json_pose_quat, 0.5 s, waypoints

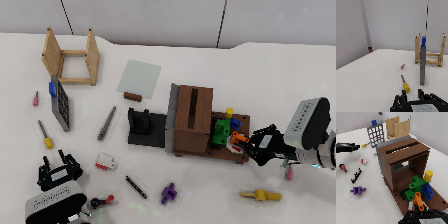R 390 -104 66, 35 62 -70, 87 -49 0, 9. L 347 307 40, 80 47 -36, 49 -87 -5, 29. Camera 94 51 776, 46 2 -89, 4 -100 0
{"right": {"position": [0.390, -0.104, 0.066], "rotation": [0.196, -0.797, -0.465, -0.332], "gripper": 0.009}, "left": {"position": [0.347, 0.307, 0.040], "rotation": [0.164, -0.802, -0.195, -0.541], "gripper": 0.029}}

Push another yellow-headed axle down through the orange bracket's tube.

{"right": {"position": [0.390, -0.104, 0.065], "rotation": [0.196, -0.797, -0.465, -0.331], "gripper": 0.000}, "left": {"position": [0.361, 0.314, 0.029], "rotation": [0.157, -0.789, -0.221, -0.552], "gripper": 0.030}}
